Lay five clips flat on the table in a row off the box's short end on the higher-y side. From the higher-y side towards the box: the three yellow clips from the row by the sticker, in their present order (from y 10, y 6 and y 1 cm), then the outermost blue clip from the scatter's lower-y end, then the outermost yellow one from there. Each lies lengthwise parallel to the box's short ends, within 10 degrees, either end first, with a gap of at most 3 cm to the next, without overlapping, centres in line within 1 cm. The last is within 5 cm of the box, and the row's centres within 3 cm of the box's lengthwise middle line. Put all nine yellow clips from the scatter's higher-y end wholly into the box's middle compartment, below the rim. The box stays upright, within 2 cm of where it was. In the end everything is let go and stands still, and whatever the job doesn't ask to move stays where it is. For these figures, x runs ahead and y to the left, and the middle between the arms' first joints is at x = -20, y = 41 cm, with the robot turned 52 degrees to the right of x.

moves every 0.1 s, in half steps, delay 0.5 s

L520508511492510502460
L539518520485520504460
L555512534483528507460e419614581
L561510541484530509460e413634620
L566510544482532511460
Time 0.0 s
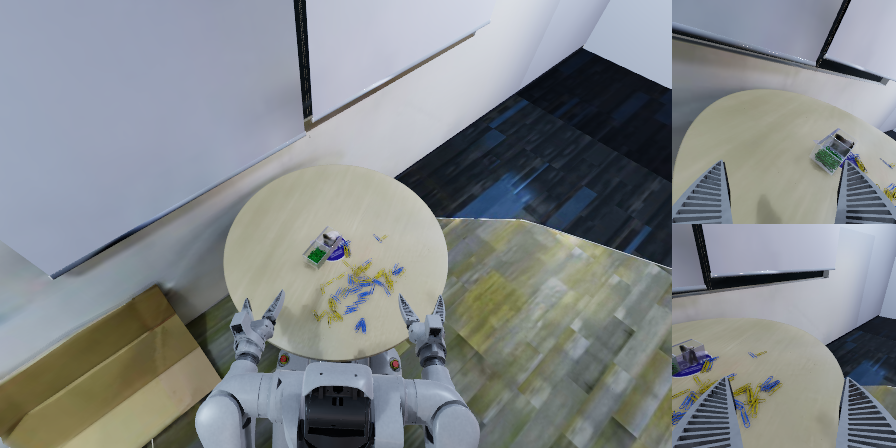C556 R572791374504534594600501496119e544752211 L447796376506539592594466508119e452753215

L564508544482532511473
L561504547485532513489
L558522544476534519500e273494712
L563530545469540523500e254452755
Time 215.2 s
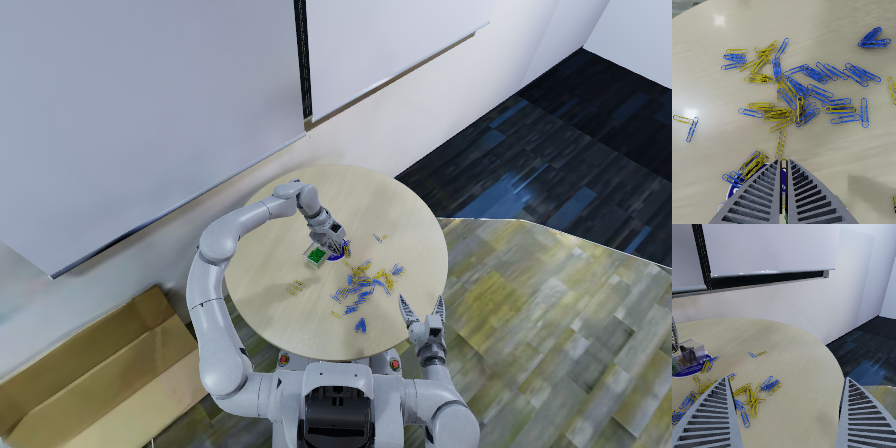C556 R572791374504534594600501496119e544752211 L506807426533594495440517421004e436693364

L485528519502500499500
L489538513
L488540510
L491534507
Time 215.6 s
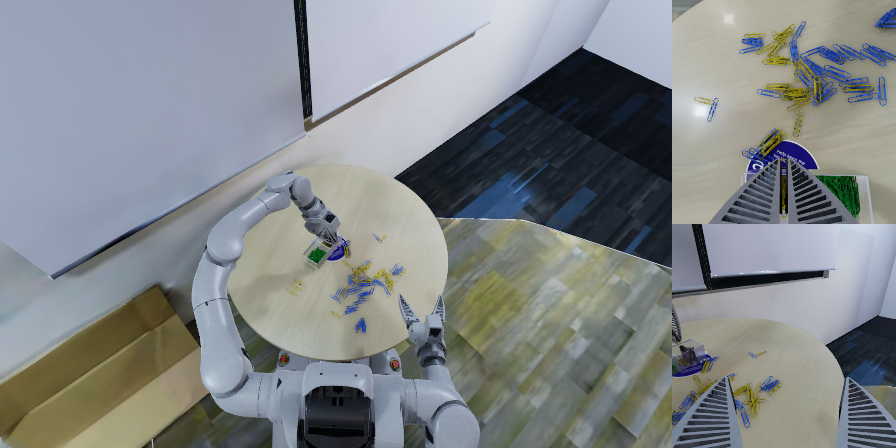C556 R572791374504534594600501496119e544752211 L501807436535594498442520421004e440698365

L493526504
L496522501
L498520499e511502501
L499518498e508500500
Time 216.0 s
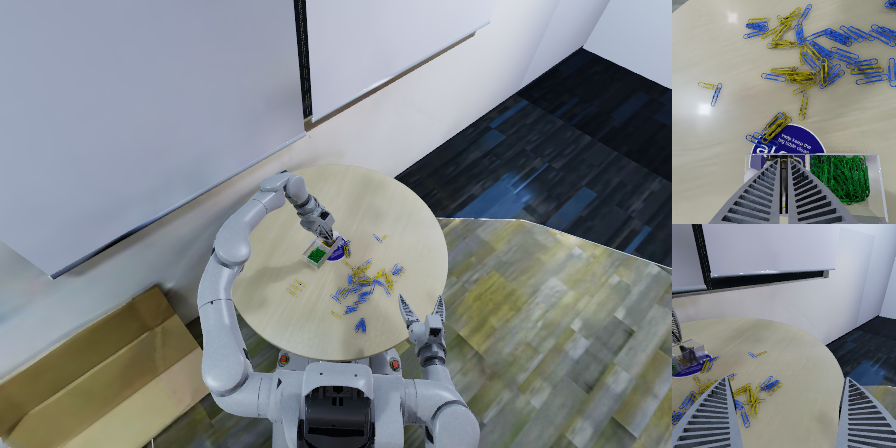C556 R572791374504534594600501496119e544752211 L498812440536593499443521421004e443703366

L504512501
L502512499e504498501
L499516498e504498501
L502512499
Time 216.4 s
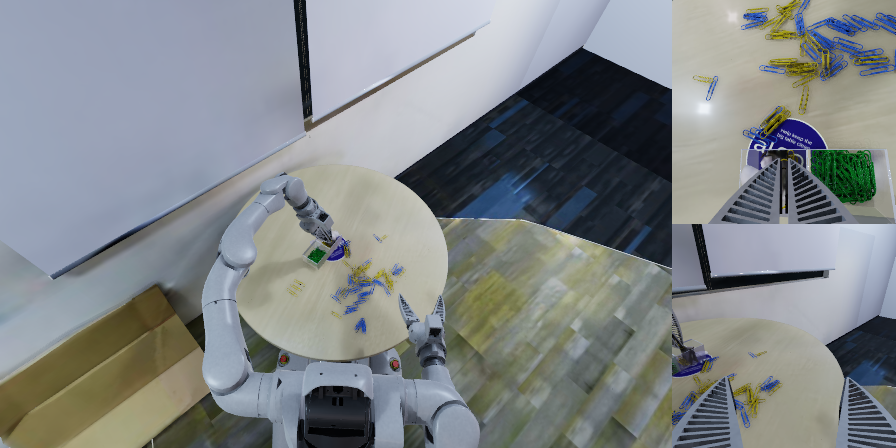C556 R572791374504534594600501496119e544752211 L497816440535594499442520421004e445707367

L502508499
L502506499
L502504499
L501504498e498492501
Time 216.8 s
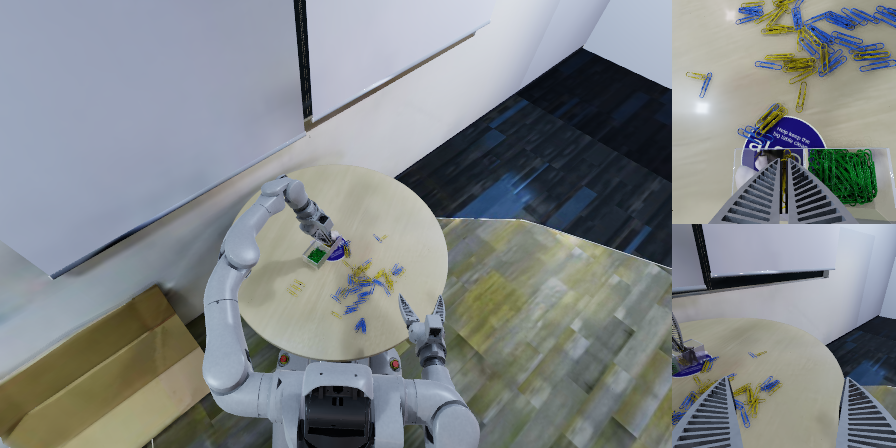C556 R572791374504534594600501496119e544752211 L497818440535594499442521421004e447708367

L501504498e498492499
L501504498
L499504498e498490499
Le498490499
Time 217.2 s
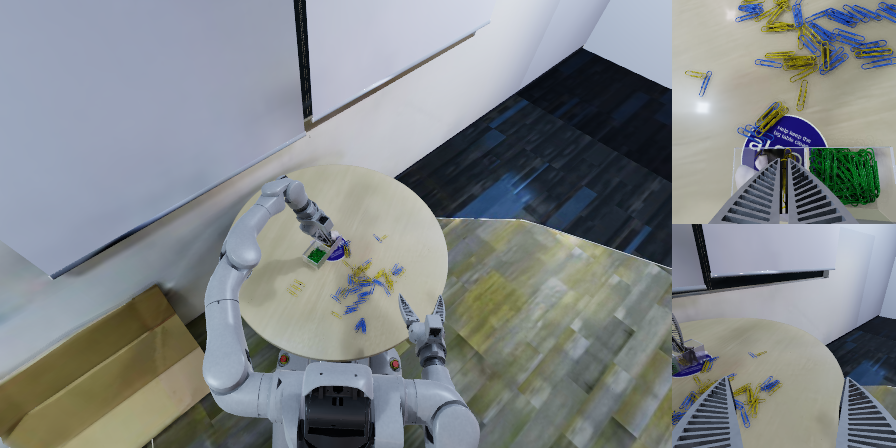C556 R572791374504534594600501496119e544752211 L497819441535594499442521421004e448709367

Le496490499
Le496490499
Le496490499
Le498490499
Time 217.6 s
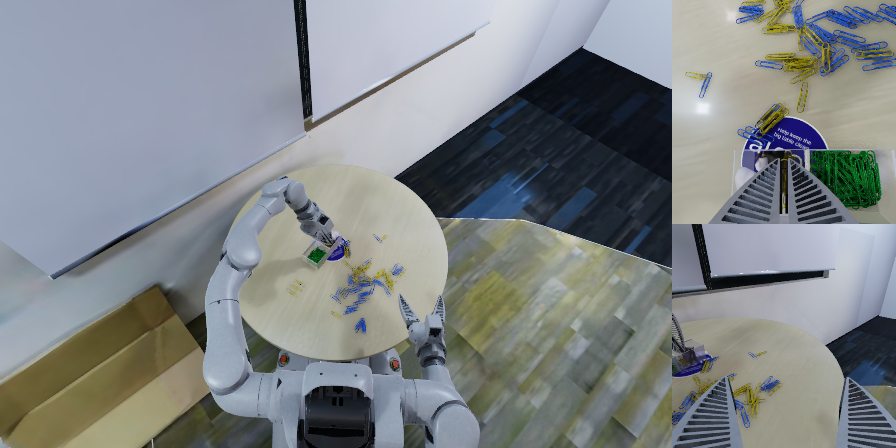C556 R572791374504534594600501496119e544752211 L498819440535594499442521421004e448709367

Le498490499
Le496490499
L502498501e496490499
Le498490499
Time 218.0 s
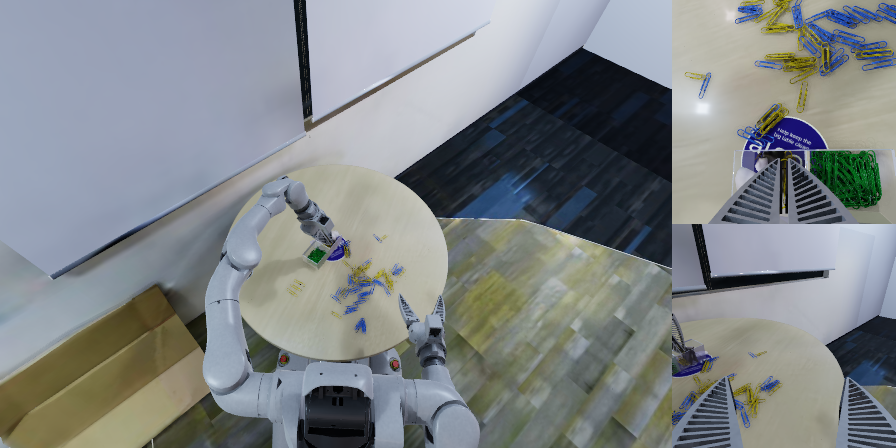C556 R572791374504534594600501496119e544752211 L498819440535594499442521421004e448709367

Le498490499
Le496488499
L504496501e496488499
Le496488499
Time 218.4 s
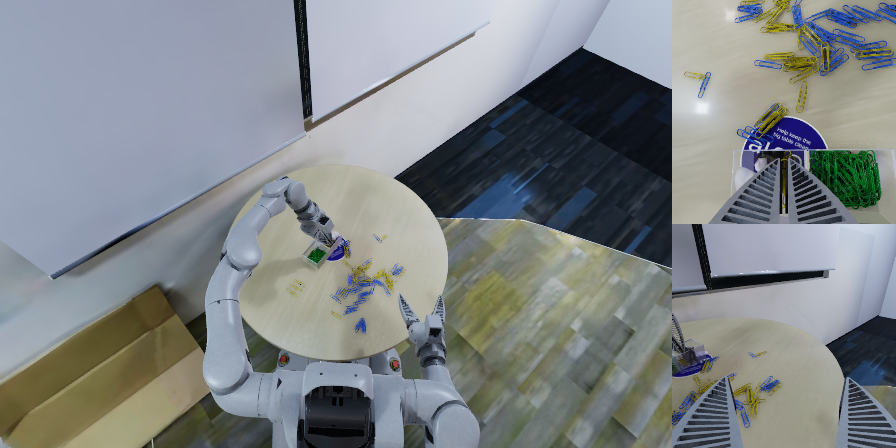C556 R572791374504534594600501496119e544752211 L498819440535594499442521421004e448709367

Le496490499
Le496490499
Le498490499
Le498490499
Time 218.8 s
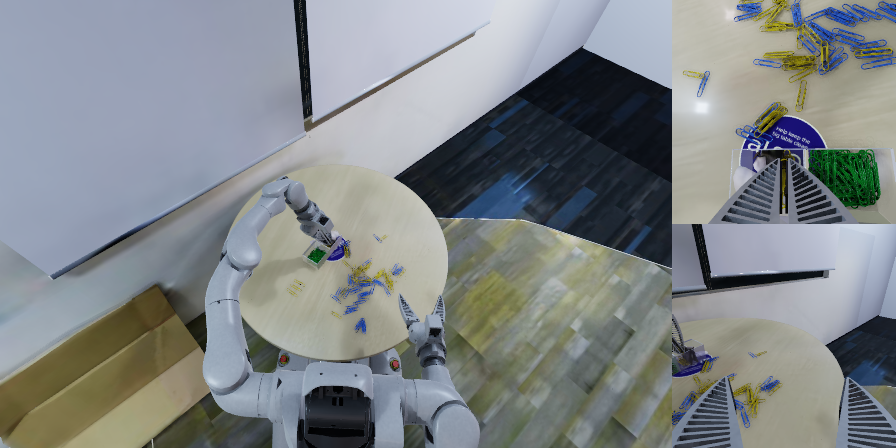C556 R572791374504534594600501496119e544752211 L498819440535594499442521421004e448709367

Le496490499
Le496490499
Le498490499
L498502499e498490499
Le498490499
L504498501
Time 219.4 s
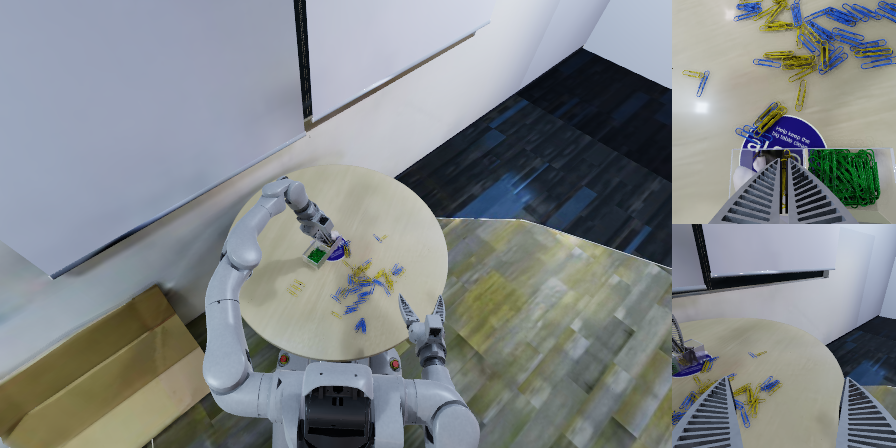C556 R572791374504534594600501496119e544752211 L498819440535594499442521421004e448709367

hold
Le496490499
Le496490499
L496502499e496490499
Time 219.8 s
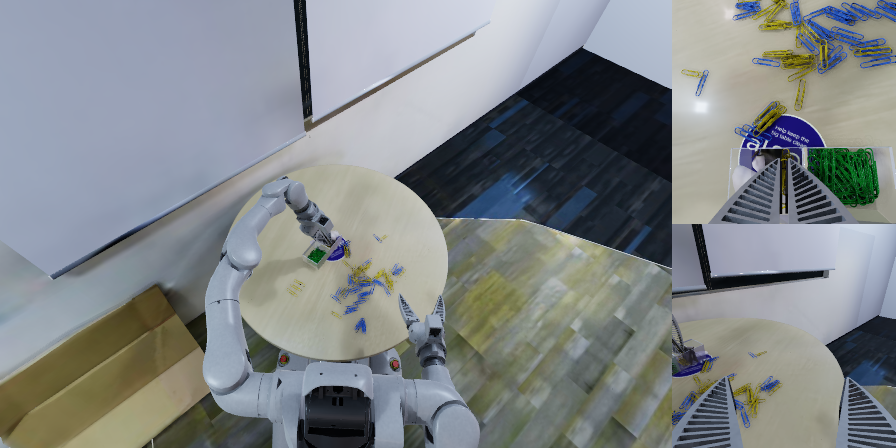C556 R572791374504534594600501496119e544752211 L497819440534594499442520421004e448709367

L494504500e496490499
hold
Le496490499
Le496490499
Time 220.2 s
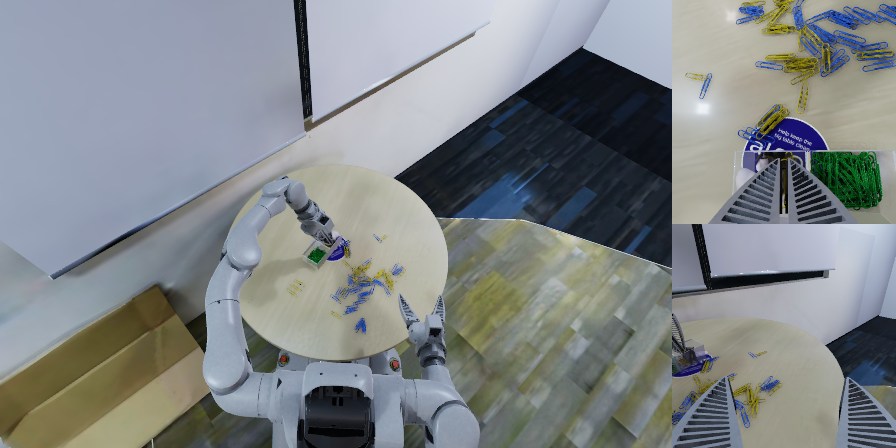C556 R572791374504534594600501496119e544752211 L499819440536593499442521421004e448709367

Le496490499
Le498490499
Le498488499
Le498488499
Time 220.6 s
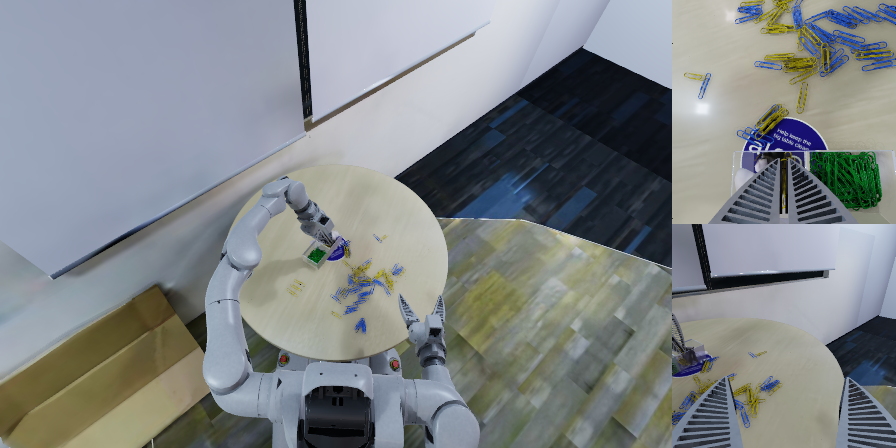C556 R572791374504534594600501496119e544752211 L498819440535594499442521421004e448709367

L504496499e496488499
L504496499e496488499
hold
hold
hold
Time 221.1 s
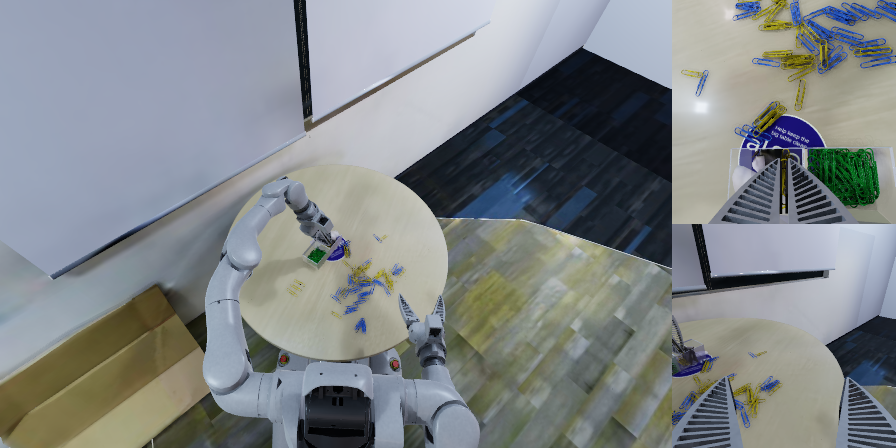C556 R572791374504534594600501496119e544752211 L497820440534594499442520421004e448709367

L500500500500498500506
L500500500500498500506
hold
hold
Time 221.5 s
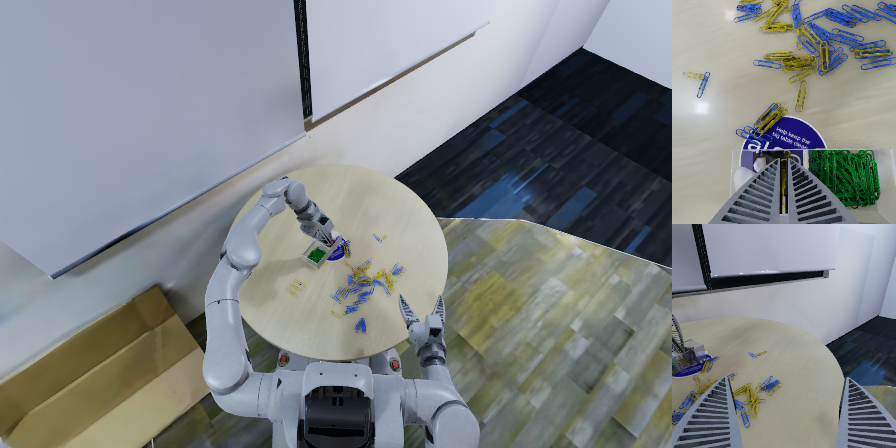C556 R572791374504534594600501496119e544752211 L498819440535594499442521421004e447709367

hold
hold
L503476497
L505452495
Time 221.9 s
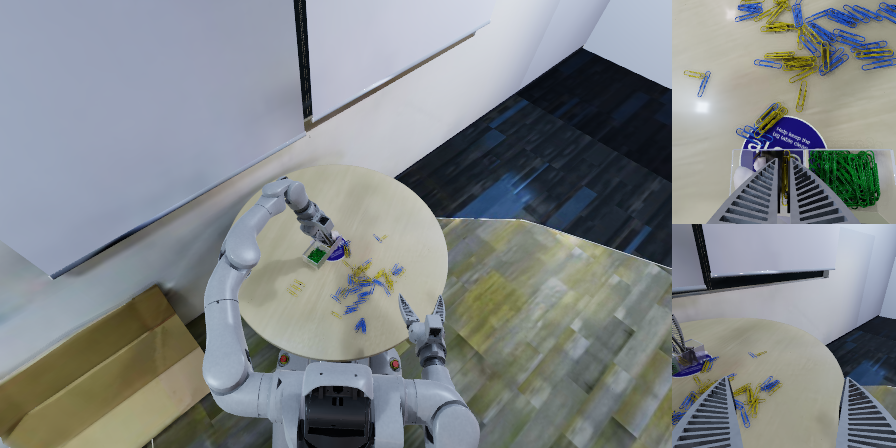C556 R572791374504534594600501496119e544752211 L498819440535594499443521421009e447708367

L520454476
L533472453497498503500
L539478445
L529490440497498503507
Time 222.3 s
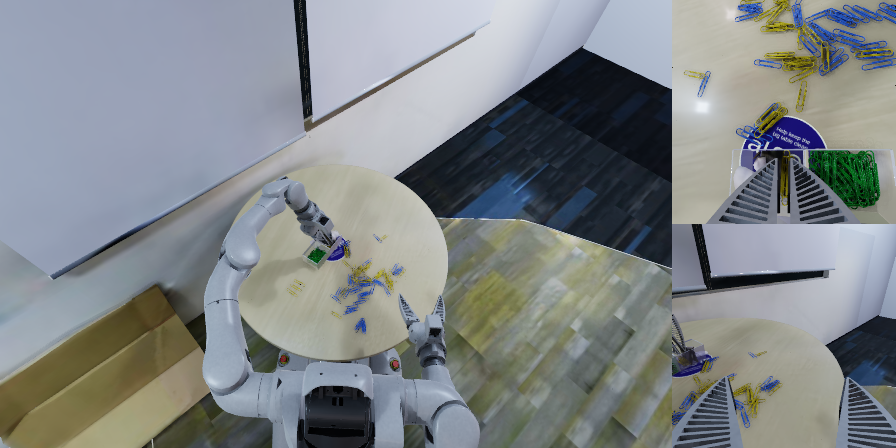C556 R572791374504534594600501496119e544752211 L498818440535594499443520421009e446706367

L518500432495498504507
L516504431495498504500
L509502458
L502506456497498503500
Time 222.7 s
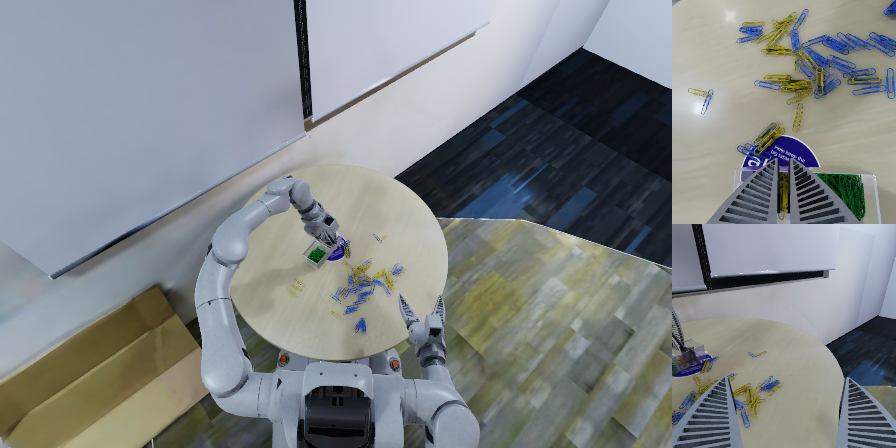C556 R572791374504534594600501496119e544752211 L504812432534594498443519420009e440697365

L500510442497496503500
L501512429495498504500
L500506454
L498508457497498503500
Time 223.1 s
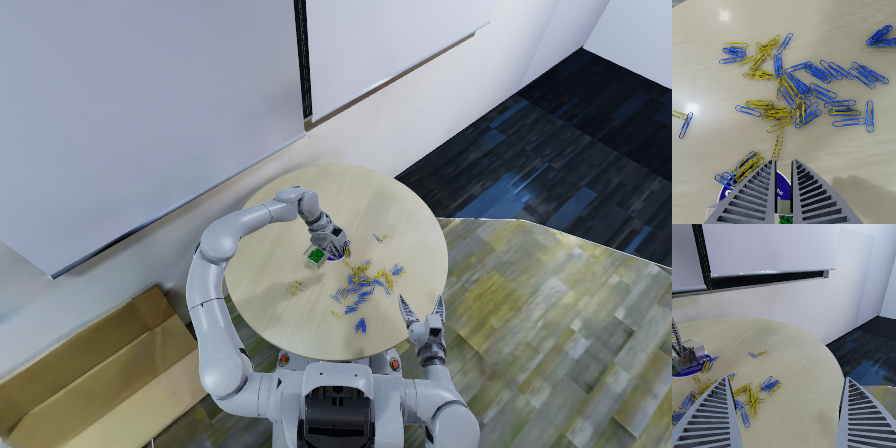C556 R572791374504534594600501496119e544752211 L507812420532595495444515419015e436691363

L496512441497498503500
L494514427495498504500e471498492
L496508455e478504496
L494512456497498503500
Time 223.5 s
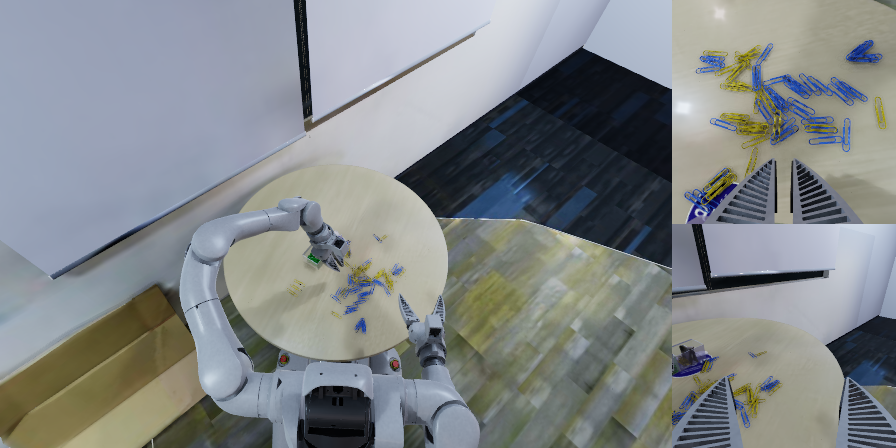C556 R572791374504534594600501496119e544752211 L507815408530595493445511417015e432688361

L494516441497498505500
L494516429495498504500
L496510455
L494510458497498503500
